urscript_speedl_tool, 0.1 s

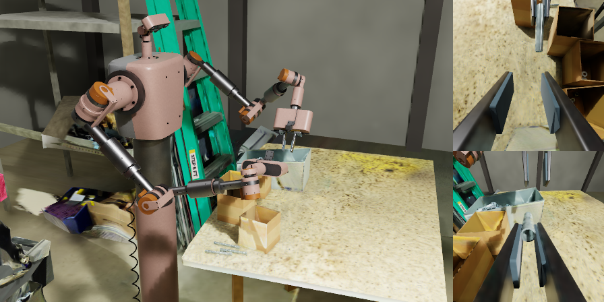R 179 661 1660, 38 27 89, 92 -3 -38, 11. L 239 632 1763, -21 79 -57, -93 2 37, 27. Camera 862, 0 34 94, 100 0 0

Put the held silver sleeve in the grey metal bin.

speedl(in_tool([0.009, 0.015, 0.020, 0.08, 0.40, -0.08]), a=5) # right
rq_move(255) # right
speedl(in_tool([0.069, -0.003, 0.137, -0.01, 0.04, -0.02]), a=5) # left
rq_move(165) # left
